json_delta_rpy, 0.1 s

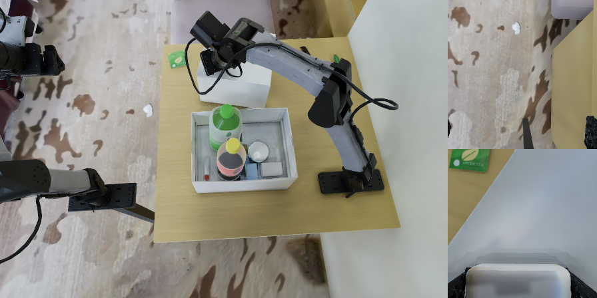R 371 7 165, 52 16 -84, 31 -95 1, 58. L 274 446 303, 47 0 -88, 1 -100 0, 94. Camera -178 9 841, 35 -1 -94, -6 -100 -1

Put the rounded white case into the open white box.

{"right": {"position": {"x": -0.1, "y": 0.2, "z": 0.5}, "grip": 0.46}}
